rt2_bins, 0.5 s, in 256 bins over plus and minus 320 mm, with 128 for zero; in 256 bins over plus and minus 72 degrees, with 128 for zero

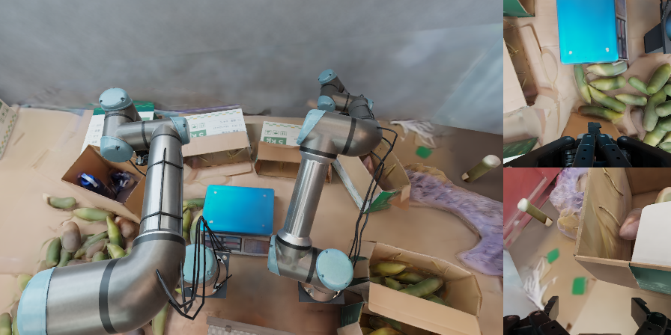R 747 -455 248, -14 -65 -74, -43 71 -55, 88. L 340 417 452, 0 0 -100, -99 11 0, 1. Camera -160 30 1272, 51 3 -86, 4 -100 -1

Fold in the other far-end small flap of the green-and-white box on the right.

0 126 127 116 128 128 128 0 128 128 128 128 128 128 255
